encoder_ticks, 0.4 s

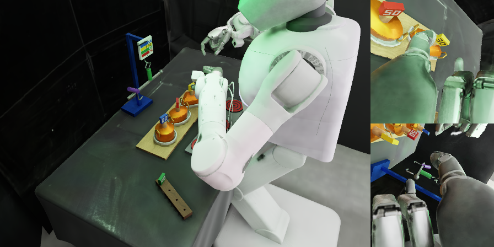R joints -1 -50 98 106 -72 40 -5, 390 -229 218, -10 88 -47, -96 4 28, 45, tips -48 -69 200, -46 -125 200, -24 -79 95, -4 -82 90, 15 -87 80. L joints 42 -49 25 126 140 -10 22, 367 -26 199, 88 -34 -32, -34 -94 8, 50, tips -51 68 198, -49 128 198, -25 78 98, -4 80 93, 15 85 83. Camera -16 879 870, 32 -66 -68, -90 -43 -2
2036,1479,3167,3258,1228,2500,1996,45,-48,-69,200,-46,-125,200,-24,-79,95,-4,-82,90,15,-87,80,2531,1488,2334,3486,3639,1936,2299,50,-51,68,198,-49,128,198,-25,78,98,-4,80,93,15,85,83

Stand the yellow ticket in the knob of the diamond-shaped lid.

done
